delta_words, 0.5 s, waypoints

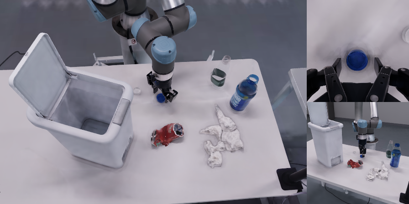R 35 929 535, 0 100 0, -71 0 71, 61. Camera 953, 0 88 48, 100 0 0

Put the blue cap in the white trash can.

R down 8 near 1 tipaway 0 close 3
